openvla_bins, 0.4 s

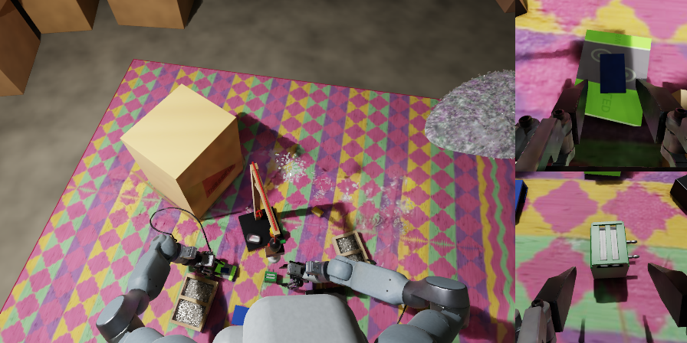R 93 432 1370, -68 28 68, 11 -87 48, 64. L -157 416 1415, 65 44 62, -14 87 -48, 40. Camera 1476, -2 -48 -88

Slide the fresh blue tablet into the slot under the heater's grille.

128 128 128 128 128 128 165 128 128 128 128 129 128 0
